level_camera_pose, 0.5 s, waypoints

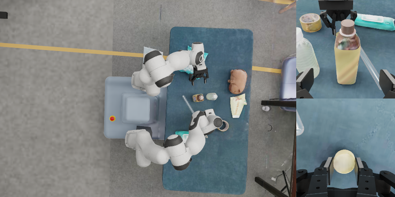R 530 1972 -177, -2 100 -1, 98 2 20, 29. L 445 1823 108, 16 53 -83, -98 0 -19, 85. Camera 2014, 3 100 0, 100 -3 0
R633993206498600499598502520029 L611956277516553417402500481085

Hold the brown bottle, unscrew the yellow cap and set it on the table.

R634996207500600500598500518014 L612956277516553417402500481085
